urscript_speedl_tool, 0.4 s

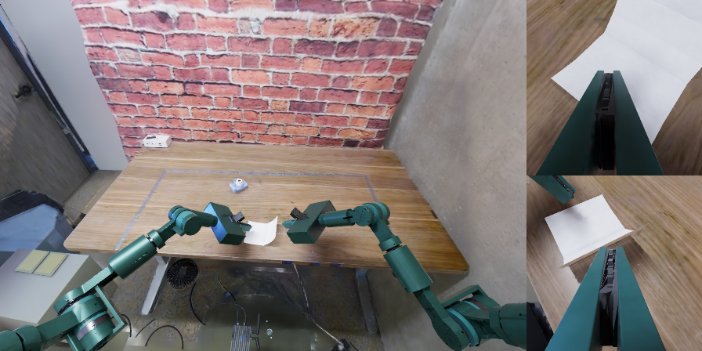R 87 664 494, -56 71 43, 61 0 79, 0. L -58 719 520, 61 70 36, 51 0 -86, 0. Base. Camera 765, 0 66 75, 100 0 0

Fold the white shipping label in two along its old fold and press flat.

speedl(in_tool([-0.008, -0.001, 0.008, 0.00, 0.00, 0.00]), a=5) # right
rq_move(255) # right
speedl(in_tool([-0.008, 0.001, 0.008, 0.00, 0.00, -0.01]), a=5) # left
rq_move(255) # left
set_base([0.000, 0.000, 0.000])
